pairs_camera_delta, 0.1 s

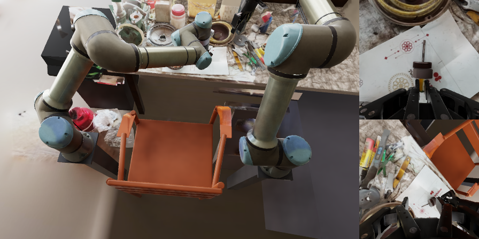R 294 -465 1075, -24 57 78, -71 45 -55, 60. L 127 -356 1208, 8 28 96, 83 52 -22, 12. Camera 984, 1 -41 -91

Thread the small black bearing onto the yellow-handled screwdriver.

R: position x=+0 y=+0 z=+0 rotation rx=+0.1 ry=+0.0 rz=+0.0 | L: position x=+0 y=+0 z=+1 rotation rx=-0.1 ry=-0.1 rz=+0.1 grip=-12
